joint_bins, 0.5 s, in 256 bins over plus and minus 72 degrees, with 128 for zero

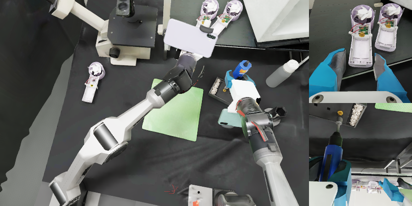R joints 7 75 -50 -15 24 -27, 437 -286 155, 74 -3 -67, 2 100 -2, 31. L joints -44 135 -134 45 42 89, 589 -144 171, 85 -28 -44, -31 -95 1, 43. Camera 58 -14 881, 33 2 -94, 7 -100 0

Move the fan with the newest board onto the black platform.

128 128 128 128 128 128 0 128 128 129 129 128 127 112
